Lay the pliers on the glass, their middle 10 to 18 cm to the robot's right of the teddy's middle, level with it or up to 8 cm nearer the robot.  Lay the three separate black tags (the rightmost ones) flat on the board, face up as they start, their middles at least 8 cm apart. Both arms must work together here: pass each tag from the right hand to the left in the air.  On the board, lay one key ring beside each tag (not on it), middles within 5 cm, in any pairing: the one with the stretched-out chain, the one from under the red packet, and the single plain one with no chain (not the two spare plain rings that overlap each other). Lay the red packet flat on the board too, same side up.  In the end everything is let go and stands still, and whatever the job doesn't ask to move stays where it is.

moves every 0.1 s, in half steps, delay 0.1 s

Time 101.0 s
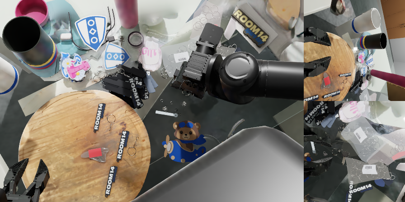C579 R526735301500600500592500460033e601635278 L426713251505567574600500494033e436617135

R498500495
R498500495
R498500495
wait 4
R500508504
R503516508
R505524512
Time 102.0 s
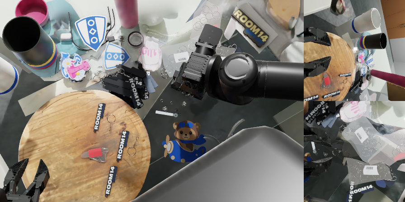C579 R526737301500600500592500461033e601635278 L426713251505567574600500494033e436617135

R503528512
R503522508
R501514503
R501510503
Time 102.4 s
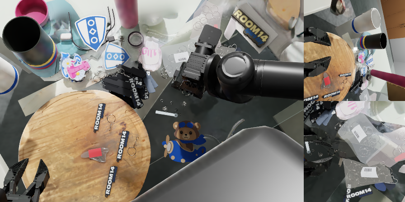C579 R526741302500600500592500460033e599636278 L426713251505567574600500494033e436617135

R501508503
R501506503
R501504503
R502504501
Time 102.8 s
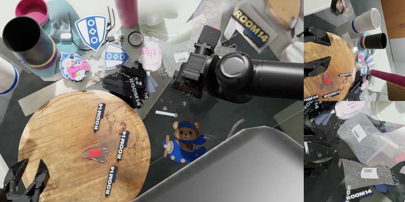C579 R526742302500600500592500460033e598636278 L426713251505567574600500494033e436617135

R502504501
R504504502
R504504502
R504504502
R504504502
R504504502
R504504502
R504504502
R504504502
R504504502
R504504502
R504504502
R504502502
hold
R504502502501502498494
R504502502501502498494
R502502501500500500488
R502502501502500501488
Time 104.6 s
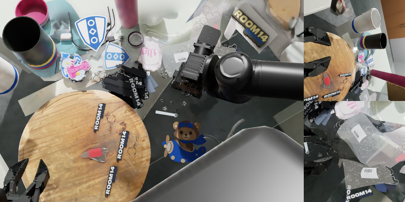C579 R526741302500600500592500460028e598636278 L426713251505567574600500494033e436617135

R504502502502500501488
R504502500500500500488
R504502500500502500494
R504502500500502500494
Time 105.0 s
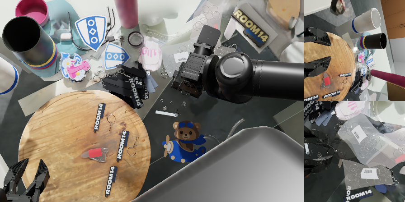C579 R525741302499600500592501460024e598636278 L426713251505567574600500494033e436617135

R504502500501500498494
R504502500501500498504
R504502500
R504502500
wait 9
R503496499
R503490499500498500500
R500474500499494502500
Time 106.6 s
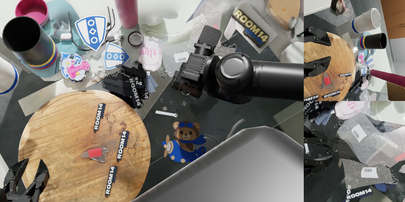C579 R526741302500600500592500460024e599636278 L426713251505567574600500494033e436617135

R499462502501490503500
R489460495502490501500
R481462484502490501500
R463472462502488505500
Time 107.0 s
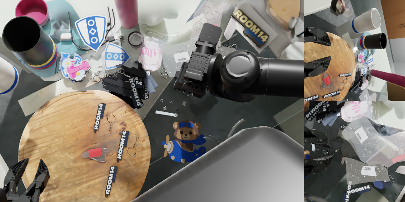C579 R525734300500600500594500467024e601635279 L426713251505567574600500494033e436617135

R456482445503488504500
R449490426499488502500
R439492419498488504500
R440492422500488504500
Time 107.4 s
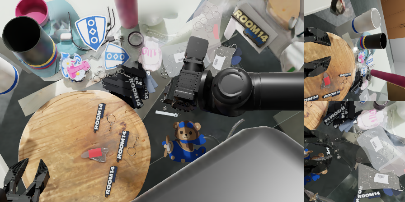C579 R518732289499600501596501474024e599637276 L426713251505567574600500494033e436617135

R440492417500488504500
R440494417498488504500
R438494417498488504500
R440494422500488504500
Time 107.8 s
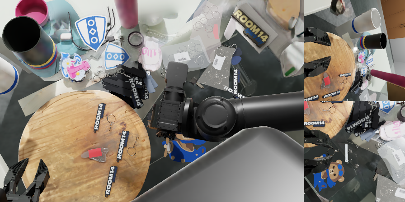C579 R506731272497600501598503483024e590643271 L426713251505567574600500494033e436617135

R444494419498488504500
R444494419499488502500e449518482
R443494421501488503500e445516480
R438492425501488503500
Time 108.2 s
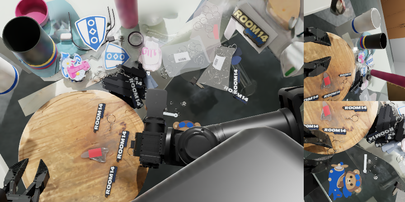C579 R495731255495600500600505491024e581647265 L426713251505567574600500494033e436617135

R441492425501490503500
R440492426500490504500
R444496424498488504500
R456506440501490503500
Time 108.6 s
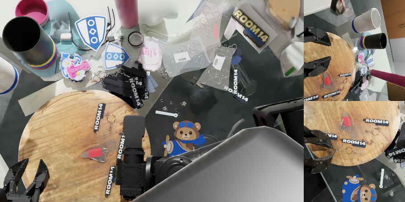C579 R486730242494600500600506498024e572649260 L426713251505567574600500494033e436617135

R464514451501492503500
R478522472
R488524488e477498502
R495516497e483496512
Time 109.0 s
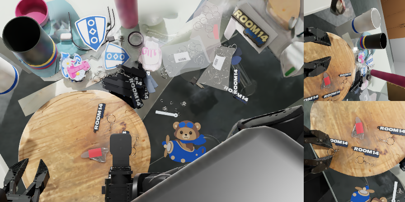C579 R481735233493600499600507502024e565650256 L426713251505567574600500494033e436617135

R495506506
R493500505
R496500505
R495498502
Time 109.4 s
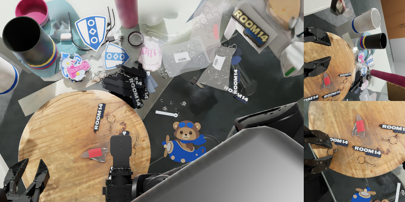C579 R480736233493600500600507502024e564650257 L426713251505567574600500494033e436617135

R495496502
R495496502
R494496504
R496498503
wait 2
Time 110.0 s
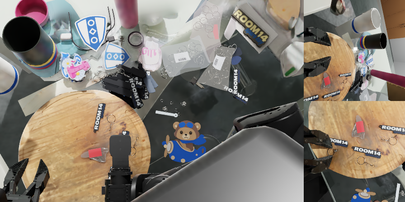C579 R480736234493600500600507502024e564650257 L426713251505567574600500494033e436617135

hold
R499500502500500500514
R499500502500500500508
hold
hold
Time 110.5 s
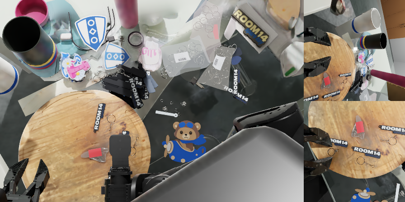C579 R480736234493600500600507502032e564650257 L426713251505567574600500494033e436617135

hold
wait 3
R500494500
R500488500
R504476506503502499500
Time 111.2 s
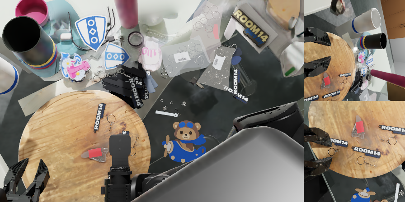C579 R480734233493600500600507503032e564649257 L426713251505567574600500494033e436617135

R509468513504504497500
R521464530504504497500
R534462550504504497500e529490545
R550468576505504498500e545484562
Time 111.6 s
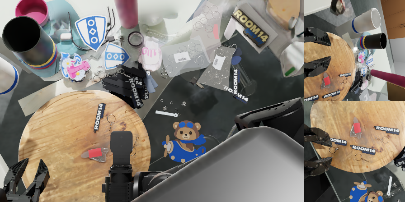C579 R483728237495600502600505500032e567649260 L426713251505567574600500494033e436617135

R560472592506504496500
R572476599506506496500
R570474603505504498500
R573476602504504495500
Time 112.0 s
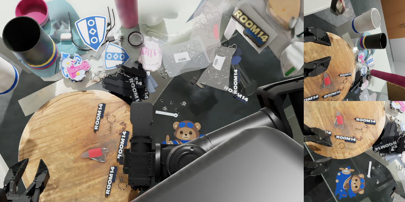C579 R497722257497600505600503497032e579644273 L426713251505567574600500494033e436617135

R569474605506506496500
R561478590506504496500
R553480575505504498500
R535486551e529466536
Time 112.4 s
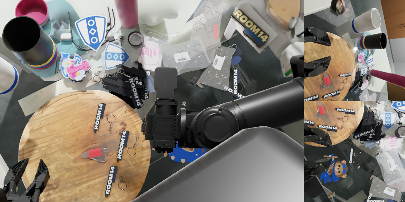C579 R509717274500600508600501494032e590637282 L426713251505567574600500494033e436617135

R525492535e515472534
R513496520
R506498510
hold
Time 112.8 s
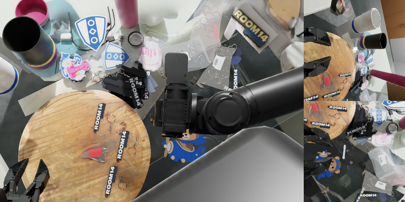C579 R511716279500600509600501494032e594633286 L426713251505567574600500494033e436617135

hold
hold
hold
hold
